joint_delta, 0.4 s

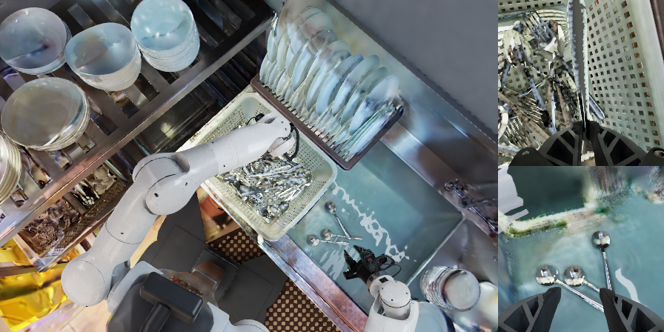R joints 23 9 -45 -90 43 10 51, 353 -427 181, 38 45 -81, 77 -64 0, 36. L joints -27 -101 58 -52 122 -9 59, 555 -23 296, 25 3 -97, 84 -50 20, 5. Camera 233 -88 1367, 19 9 -98, 45 -89 0

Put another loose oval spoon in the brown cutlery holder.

R500500500500500500500501 L432522520479480446627495
